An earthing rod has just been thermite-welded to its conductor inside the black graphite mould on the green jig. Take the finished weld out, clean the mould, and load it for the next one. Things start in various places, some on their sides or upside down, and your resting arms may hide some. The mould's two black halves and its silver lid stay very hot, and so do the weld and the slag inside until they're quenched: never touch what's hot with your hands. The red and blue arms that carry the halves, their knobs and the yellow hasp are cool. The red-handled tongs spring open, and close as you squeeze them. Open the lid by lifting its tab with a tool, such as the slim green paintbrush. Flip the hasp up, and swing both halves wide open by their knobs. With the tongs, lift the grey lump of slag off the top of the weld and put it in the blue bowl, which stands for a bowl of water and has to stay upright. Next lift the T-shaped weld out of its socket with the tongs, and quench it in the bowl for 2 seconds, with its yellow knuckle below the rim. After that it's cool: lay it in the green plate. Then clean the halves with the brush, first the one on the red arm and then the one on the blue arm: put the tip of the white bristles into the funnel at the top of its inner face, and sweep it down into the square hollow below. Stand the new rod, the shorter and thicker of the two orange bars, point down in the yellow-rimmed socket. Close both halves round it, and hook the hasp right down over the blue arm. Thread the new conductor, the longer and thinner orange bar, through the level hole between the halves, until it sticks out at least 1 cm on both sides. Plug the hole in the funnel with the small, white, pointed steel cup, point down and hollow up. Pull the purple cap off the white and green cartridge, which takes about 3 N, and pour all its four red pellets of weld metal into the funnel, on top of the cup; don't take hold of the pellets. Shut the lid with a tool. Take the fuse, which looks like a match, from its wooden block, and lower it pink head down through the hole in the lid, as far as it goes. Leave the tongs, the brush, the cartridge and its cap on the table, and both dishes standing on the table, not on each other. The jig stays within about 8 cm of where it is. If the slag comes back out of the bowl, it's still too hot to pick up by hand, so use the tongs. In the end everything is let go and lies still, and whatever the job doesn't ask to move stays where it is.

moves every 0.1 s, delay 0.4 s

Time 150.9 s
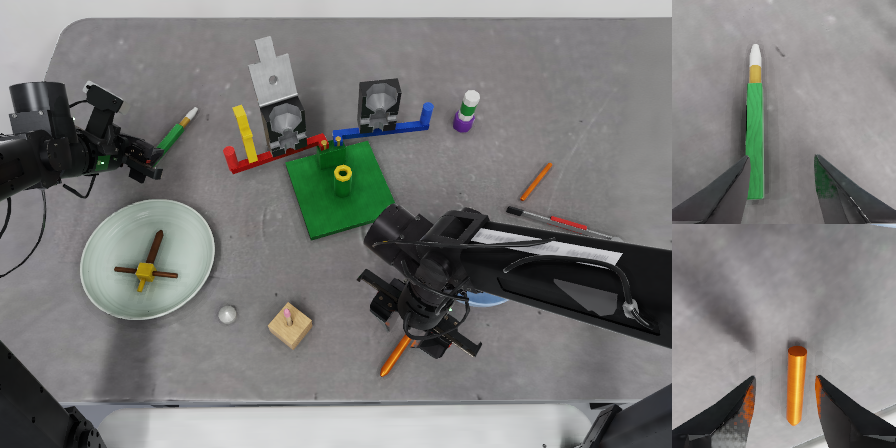C563 R523672296487598489580504440035 L427662371535570562586502449035

R503502498 L531483485507508492500
R503502498 L528486487505507493500
R503501499 L526489487504506493500
R502501499 L526489487504507493500
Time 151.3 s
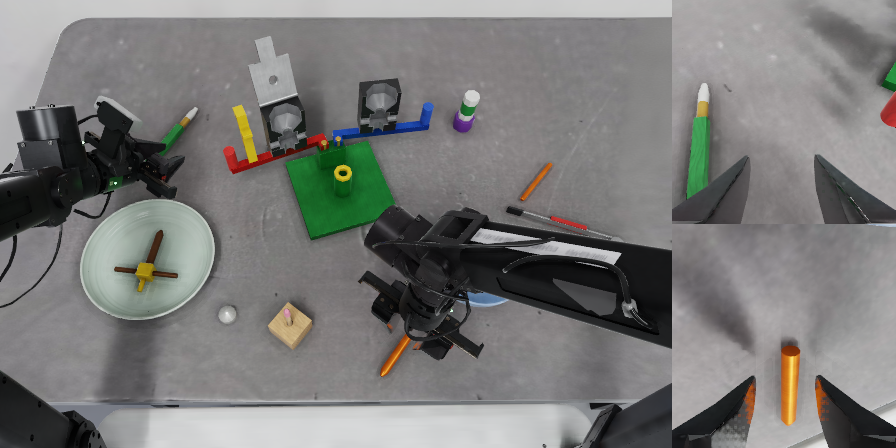C563 R524672295488598488580502440035 L438657365547559566581502441035

R502501499 L523490488504506493500
R502501499 L520492489503505494500
R502501499 L518493491502505495500
R502501499 L517493492502505495500
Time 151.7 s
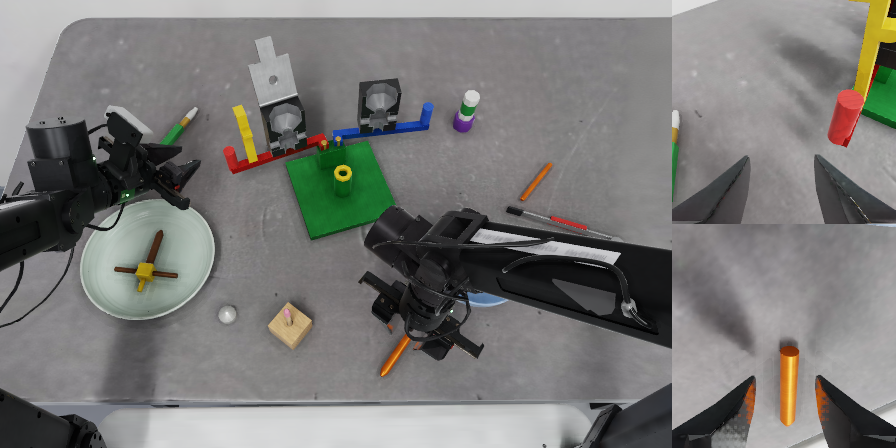C563 R524672295488598487580502440035 L445653361552551568578502438035

R502501499 L517493491501505496500
R502501499 L517493491501505496500
L516494491501505496500
L513496492501505496500
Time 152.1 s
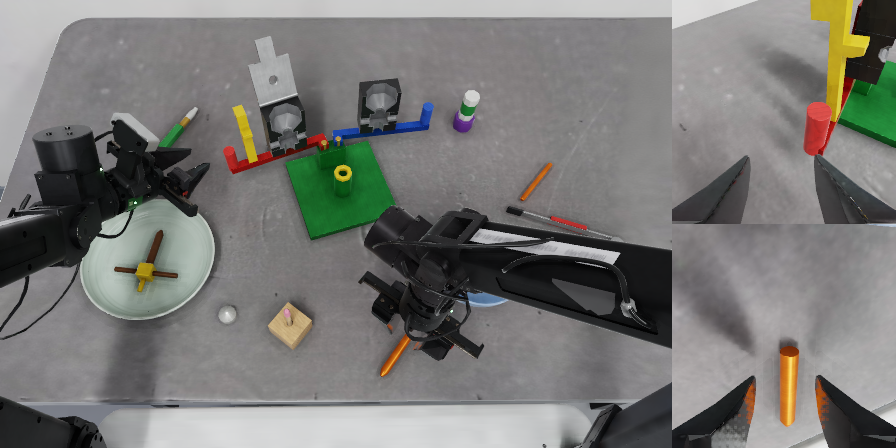C563 R524672295488598487580502440035 L449651359555547569577502437035

L511496494500504497500
L510496495500504497500
L509497495500504497500
L509497495500504497500
